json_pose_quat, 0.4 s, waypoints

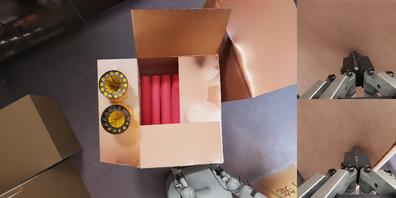R 295 -85 425, 84 39 -38, 51 -80 31, 0. L 342 171 426, 92 11 -38, 27 -88 40, 0. Camera 723 268 1794, 8 -2 -100, -24 -97 0
{"right": {"position": [0.295, -0.085, 0.425], "rotation": [0.024, -0.768, -0.316, -0.556], "gripper": 0.000}, "left": {"position": [0.342, 0.171, 0.426], "rotation": [0.088, 0.799, 0.232, 0.549], "gripper": 0.000}}

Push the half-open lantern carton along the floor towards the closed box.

{"right": {"position": [0.321, -0.104, 0.438], "rotation": [0.008, -0.762, -0.306, -0.570]}, "left": {"position": [0.363, 0.153, 0.446], "rotation": [0.105, 0.785, 0.231, 0.565]}}
